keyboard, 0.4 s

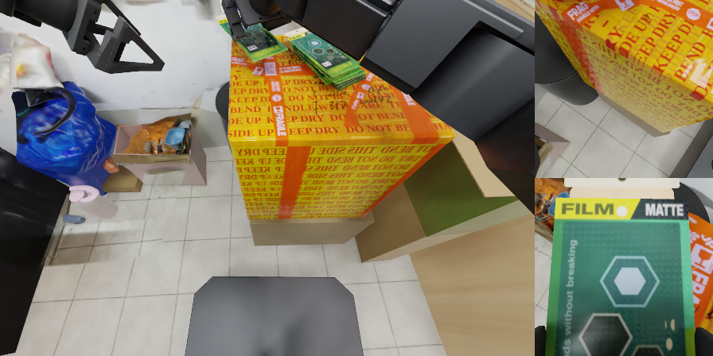R -35 252 519, -31 81 50, 85 1 52, 83. L -198 196 352, 54 74 40, 59 1 -81, 99. Base. Camera 327, 0 87 50, 100 0 0

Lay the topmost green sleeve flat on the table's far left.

R> a19 f14 w4 i1 x6
